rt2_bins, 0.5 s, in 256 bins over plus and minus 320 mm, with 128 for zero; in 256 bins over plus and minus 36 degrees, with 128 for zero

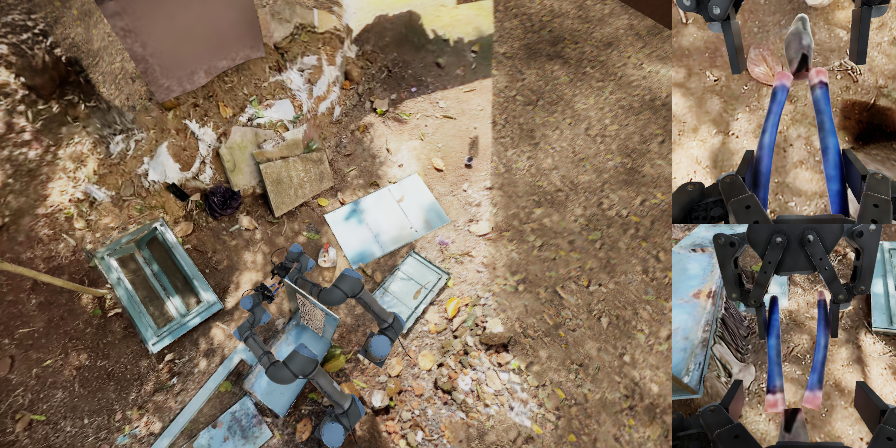R 762 -255 321, 10 76 -64, 99 -13 0, 87. L 774 -183 305, 1 -46 -89, -98 15 -9, 71. Camera 129 15 2518, 22 -35 -91, -85 -53 0

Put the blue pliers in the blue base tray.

0 128 127 129 128 128 128 0 128 128 128 128 128 128 165
